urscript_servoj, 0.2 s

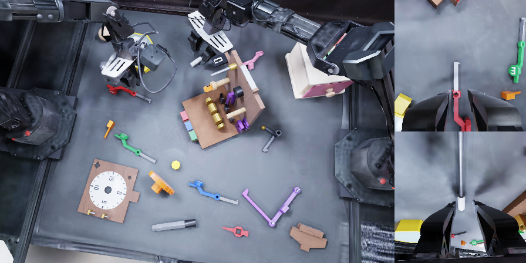R joints -35 48 -34 18 75 95, 261 36 23, -23 18 -95, -69 -72 3, 27. L joints 42 5 33 -24 62 69, 135 200 60, -37 -15 -92, -90 28 32, 18. Camera -128 -18 718, 23 4 -97, 13 -99 -1
servoj([-0.6035, 0.8387, -0.5977, 0.3213, 1.3026, 1.6613]) # right
rq_move(153) # right
servoj([0.7259, 0.0861, 0.5736, -0.4229, 1.0748, 1.1960]) # left
rq_move(187) # left

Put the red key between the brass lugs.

servoj([-0.5961, 0.8488, -0.7992, 0.2939, 1.4626, 1.7518]) # right
rq_move(151) # right
